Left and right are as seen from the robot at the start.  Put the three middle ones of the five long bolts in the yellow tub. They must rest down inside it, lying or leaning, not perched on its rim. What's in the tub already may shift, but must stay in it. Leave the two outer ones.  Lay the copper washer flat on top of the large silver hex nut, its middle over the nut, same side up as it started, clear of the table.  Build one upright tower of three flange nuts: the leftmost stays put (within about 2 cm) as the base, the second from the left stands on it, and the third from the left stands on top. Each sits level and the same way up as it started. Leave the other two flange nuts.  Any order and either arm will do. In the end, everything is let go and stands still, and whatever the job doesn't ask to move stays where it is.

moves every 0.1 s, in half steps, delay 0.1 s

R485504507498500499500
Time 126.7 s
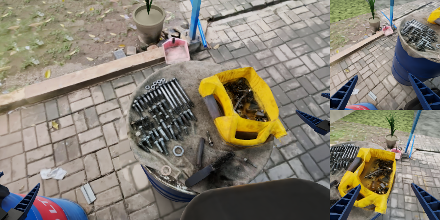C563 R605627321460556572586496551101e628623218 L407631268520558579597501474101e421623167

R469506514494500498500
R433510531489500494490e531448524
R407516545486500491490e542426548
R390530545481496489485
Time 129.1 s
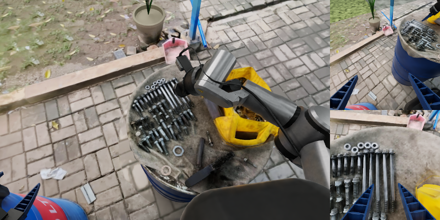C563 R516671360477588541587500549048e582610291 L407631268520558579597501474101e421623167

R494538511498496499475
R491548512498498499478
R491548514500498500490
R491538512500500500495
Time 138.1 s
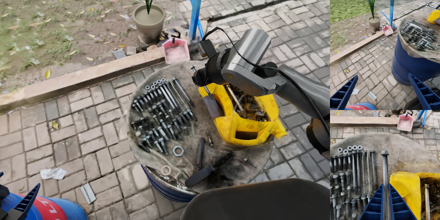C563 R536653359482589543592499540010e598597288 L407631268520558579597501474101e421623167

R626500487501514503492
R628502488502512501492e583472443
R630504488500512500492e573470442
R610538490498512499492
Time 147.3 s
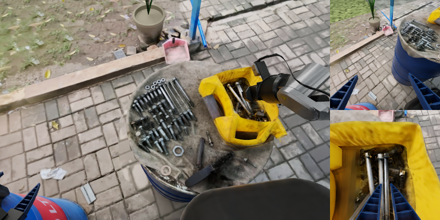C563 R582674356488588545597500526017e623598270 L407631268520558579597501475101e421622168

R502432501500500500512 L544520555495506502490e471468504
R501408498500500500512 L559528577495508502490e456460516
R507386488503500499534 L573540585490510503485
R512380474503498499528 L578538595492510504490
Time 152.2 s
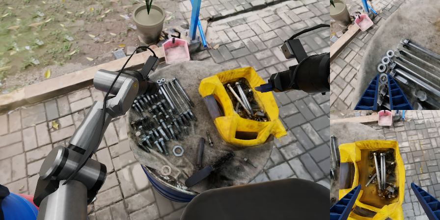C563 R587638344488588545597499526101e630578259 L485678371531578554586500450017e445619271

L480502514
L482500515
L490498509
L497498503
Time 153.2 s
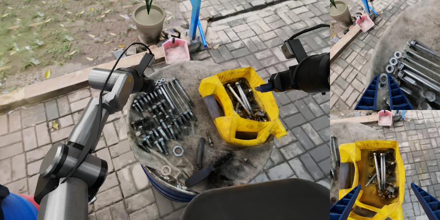C563 R587638344488588545597499526101e630578259 L481678373532577555587500450017e446617272

L485512482
L490512488
L494510493
L497506497500500500514
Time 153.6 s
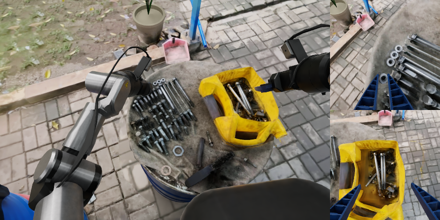C563 R587638344488588545597499526101e630578259 L479679371531578555587500450017e442620270

L498504499500500500509
L496504499498500499505
hold
hold
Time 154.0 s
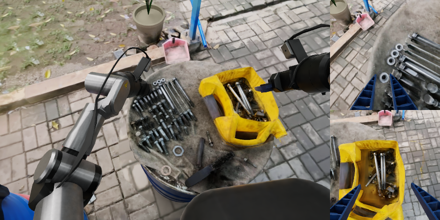C563 R587638344488588545597499526101e630578259 L479679370532578555587500450026e442620270

hold
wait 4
L502488501
L503474503
L522476517507500498500
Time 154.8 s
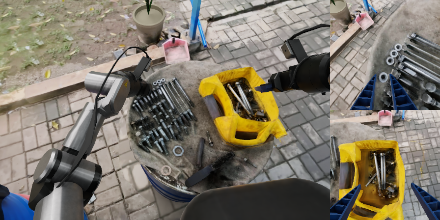C563 R587638344488588545597499526101e630578259 L480677370532578554586499450026e443619271

L537490526510500495500
L542502524506500496500
L532506523
L519502513
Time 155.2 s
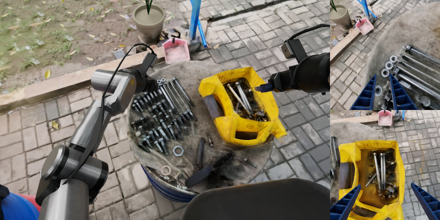C563 R587638344488588545597499526101e630578259 L486677374533575557587500450026e447619272

L505498504
hold
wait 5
L500510500
L500520500
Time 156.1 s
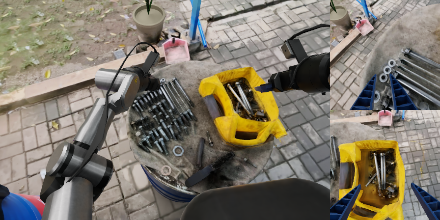C563 R587638344488588545597499526101e630578259 L487677376533575558587500450026e449618273

L501526498
L501522498
L501516498
L501512498
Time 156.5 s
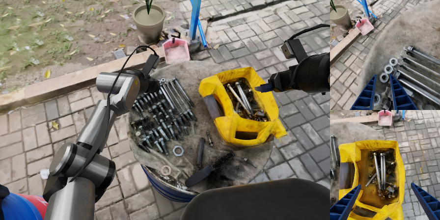C563 R587638344488588545597499526101e630578259 L487681376533575558587500450026e451618273

L503508499501500498483
L503504499501500498483
L503502499500500500491
L501502498500500500493
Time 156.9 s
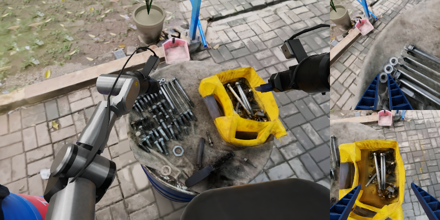C563 R587638344488588545597499526101e630578259 L487682376534574558587500450016e451619273

L501502498500500500493
L501504498500500500493
L500488500
L500474500
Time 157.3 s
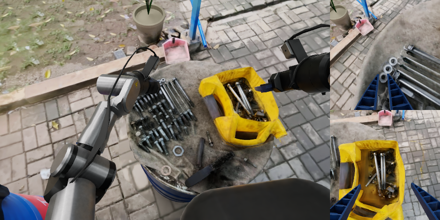C563 R587638344488588545597499526101e630578259 L487681376534574558587499450016e450619273

L491468497
L484468496
L473488492
L466502488
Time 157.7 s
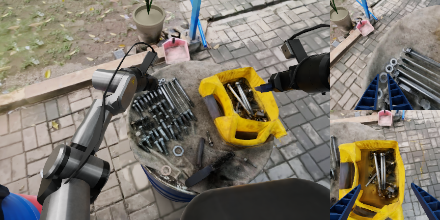C563 R587638344488588545597499526101e630578259 L485675375534574558587500450016e447619272

L476506489
L492502497
hold
hold
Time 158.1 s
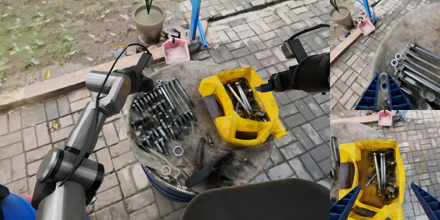C563 R587638344488588545597499526101e630578259 L481676374533574558587500451016e444620271

hold
hold
hold
hold
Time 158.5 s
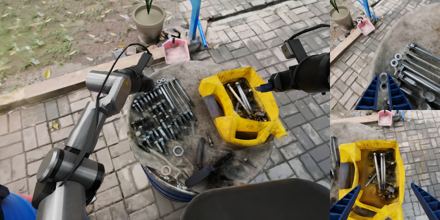C563 R587638344488588545597499526101e630578259 L481676374533574558587500450016e443620270

hold
L495502492
L490502481
L482508479
L484510481
L490510488
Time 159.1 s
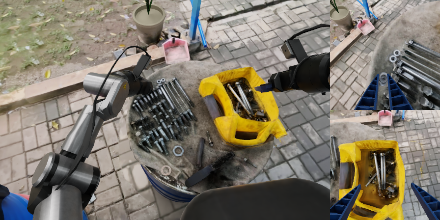C563 R587638344488588545597499526101e630578259 L480676371534574558587500450016e440622268

L496510494
L496506499500500500514
L498504499500500500514
L498504499500500500509
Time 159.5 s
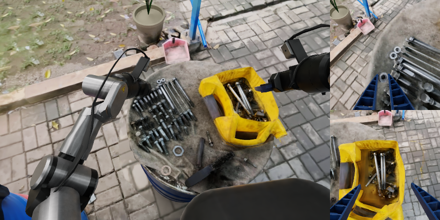C563 R587638344488588545597499526101e630578259 L479677370534574558587500450024e439623267

hold
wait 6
L500486500
L500474500
L501464492
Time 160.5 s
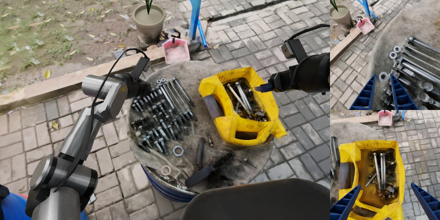C563 R587638344488588545597499526101e630578259 L479676370534574558587500450029e439623267

L504460482499500502500
L511462447491502507500
L518460417485504512500
L524476394482506515506
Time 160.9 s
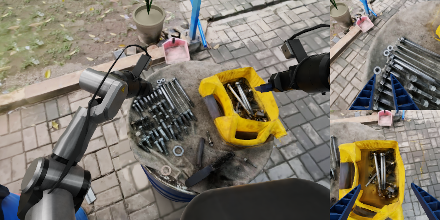C563 R587638344488588545597499526101e630578259 L481668362532578554586499450029e435622266

L527494382477506517506
L529504376473508520506
L528500378473508520500e484470509
L530498379474508518505e472432519
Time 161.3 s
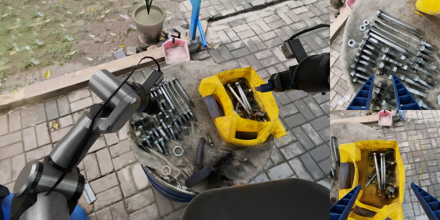C563 R587638344488588545597499526101e630578259 L487667337524589538584500446036e431620265

L525498381475510521500
L521500380476510523506
L523498379475508523500e509408533
L523502380475508521505e524418532
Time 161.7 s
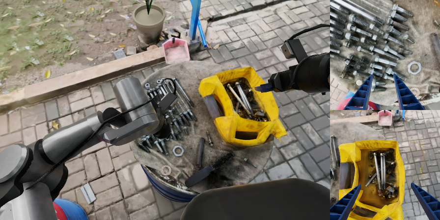C563 R587638344488588545597499526101e630578259 L493667311513598518582499442042e429606269

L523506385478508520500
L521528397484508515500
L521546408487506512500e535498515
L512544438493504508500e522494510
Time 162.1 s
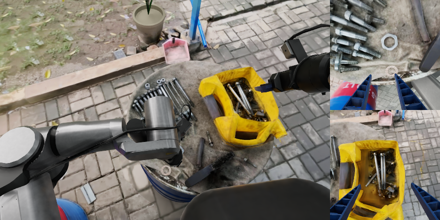C563 R587638344488588545597499526101e630578259 L499671288502600502580499439046e434598274

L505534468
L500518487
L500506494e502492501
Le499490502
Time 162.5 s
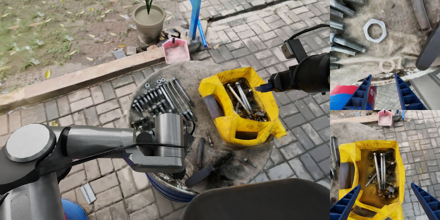C563 R587638344488588545597499526101e630578259 L500677281500600500578500438046e437598275

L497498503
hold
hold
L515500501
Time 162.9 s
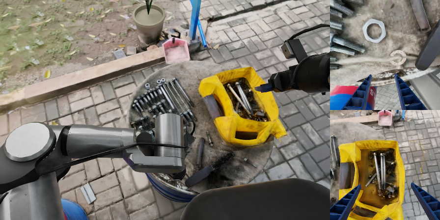C563 R587638344488588545597499526101e630578259 L500677281500600500578500438046e438597276

L533500502
L551506502
L557512502e563478519
L534524500e544474514
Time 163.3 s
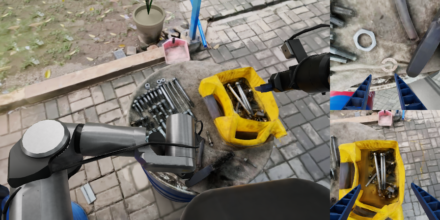C563 R587638344488588545597499526101e630578259 L508678281501600500579499438046e444598278

L509532505
L497528503
L501518498
L501508498500500500479e508480503
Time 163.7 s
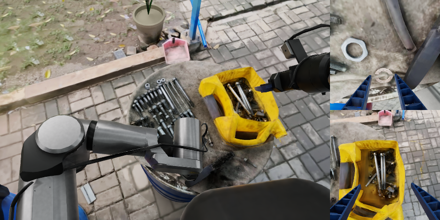C563 R587638344488588545597499526101e630578259 L511683281500600501579500438046e449596279

L501504498500500500479e508478503
L496504500499500502488
L496504500499500502490
L496504500499500502490
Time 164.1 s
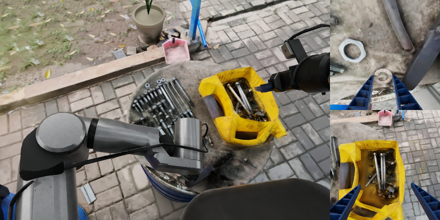C563 R587638344488588545597499526101e630578259 L511683281501600500579500438036e450593280

L496504500499500502490
L496504500
L496504500
L496504500
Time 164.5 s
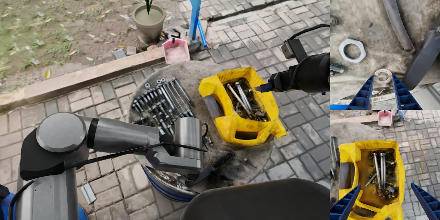C563 R587638344488588545597499526101e630578259 L511683281500600500579499438036e450593280

L496504500
L496504500
L496504500
L496504500
L496504500
L496504500
L496504500
L496504500
L496504500
L496504500
L496486500
L497466503
L501462537
L501470566e508462501
L497486584e514470503
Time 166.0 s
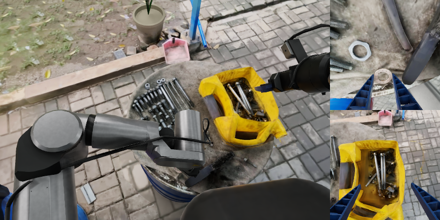C563 R587638344488588545597499526101e630578259 L511678285500600499578499438036e450590280

L494498592
L496518558
L499532525
L500524504
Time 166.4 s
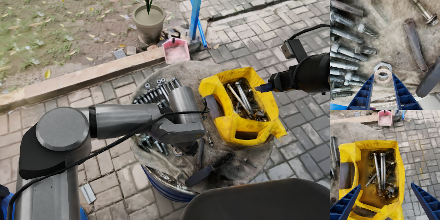C563 R587638344488588545597499526101e630578259 L511679299500600500579500438036e453588280

L499508502e504494501
Le502488501
hold
hold
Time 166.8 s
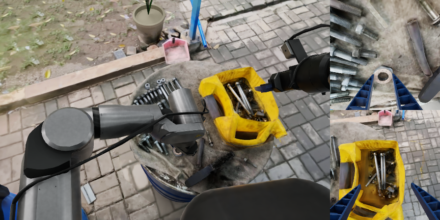C563 R587638344488588545597499526101e630578259 L510681300500600500579500438036e454589281

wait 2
L498502499
L499506497
L499504497500500500514
L499502497500498500509
L499502497500500500505
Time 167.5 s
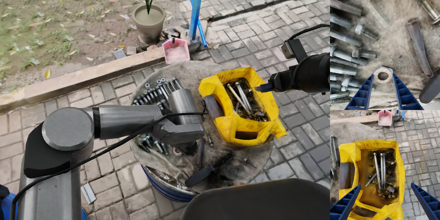C563 R587638344488588545597499526101e630578259 L510681300500600500579500438042e454589281

hold
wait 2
L498484499
L500466500
L489426500506498496522
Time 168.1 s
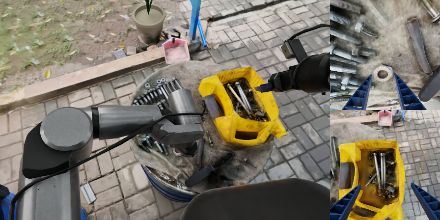C563 R587638344488588545597499526101e630578259 L510680299500600500579500438045e452587280

L477398498511496493522e449420483
L448394496522492487537e401412461
L427400490531488479526
L432430488526490482524
